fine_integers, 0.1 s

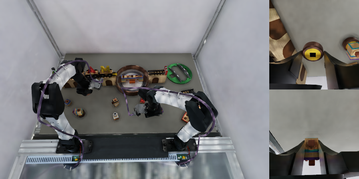R 192 -189 46, 2 -7 -100, 98 17 0, 31. L 332 267 93, -1 -25 -97, -99 16 -3, 52. Camera -184 -23 902, 54 -2 -84, -2 -100 2
19226,-18883,4627,19824,23605,-689,3144,33171,26707,9269,19148,-22529,2814,5155

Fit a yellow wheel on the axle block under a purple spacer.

15734,-15981,5575,26154,19917,-884,0,32099,20536,16352,16397,-24366,4589,1078
